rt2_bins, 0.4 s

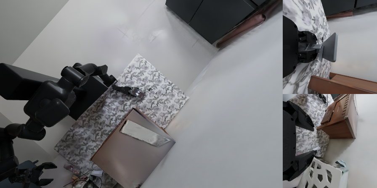R 268 -452 434, 75 29 -59, 36 -93 1, 82. L 383 416 22, 88 43 -20, 44 -90 0, 25. Camera 463 351 1589, -3 5 -100, 81 59 0

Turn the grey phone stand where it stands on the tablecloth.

0 128 128 128 128 128 128 0 124 128 128 128 128 104 255
